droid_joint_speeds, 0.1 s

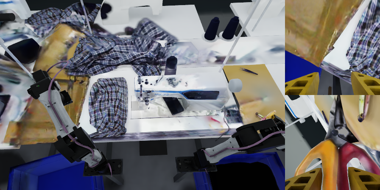R joints -84 111 65 -3 -61 70, 194 -662 125, 91 -22 -36, -22 47 -85, 31. L joints 34 85 95 -80 1 3, 258 421 260, 28 17 -95, 51 -86 0, 40. Camera -174 21 976, 55 0 -84, -3 -100 -2

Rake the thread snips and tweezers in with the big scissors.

[-0.01, 0.01, 0.01, 0.00, 0.00, -0.02, 1.00, 0.00, 0.00, 0.00, 0.00, 0.00, 0.00, 0.59]
